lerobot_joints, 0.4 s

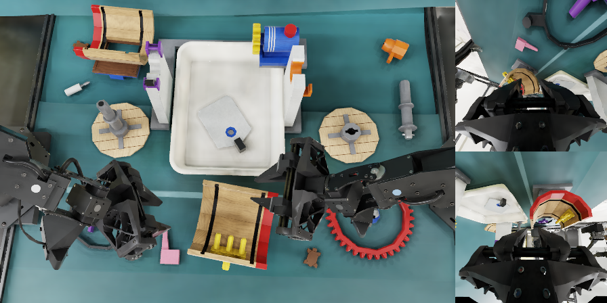R joints 12 -3 39 -50 18 -116, -37 -44 136, 12 69 -71, -98 18 1, 27. L joints -18 -11 44 15 30 122, -81 127 114, -2 -49 -87, 88 41 -25, 43. Camera -176 0 785, 30 2 -95, 3 -100 -1
{"right_j1.pos": 12.0, "right_j2.pos": -3.2, "right_j3.pos": 38.9, "right_j4.pos": -50.0, "right_j5.pos": 17.9, "right_j6.pos": -115.8, "right_grip.pos": 39, "left_j1.pos": -17.9, "left_j2.pos": -11.3, "left_j3.pos": 44.4, "left_j4.pos": 14.9, "left_j5.pos": 29.6, "left_j6.pos": 122.1, "left_grip.pos": 63}

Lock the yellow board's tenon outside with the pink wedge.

{"right_j1.pos": 12.0, "right_j2.pos": -3.2, "right_j3.pos": 38.9, "right_j4.pos": -50.0, "right_j5.pos": 17.9, "right_j6.pos": -115.8, "right_grip.pos": 38, "left_j1.pos": -23.5, "left_j2.pos": -5.1, "left_j3.pos": 39.1, "left_j4.pos": 10.1, "left_j5.pos": 40.6, "left_j6.pos": 144.7, "left_grip.pos": 64}
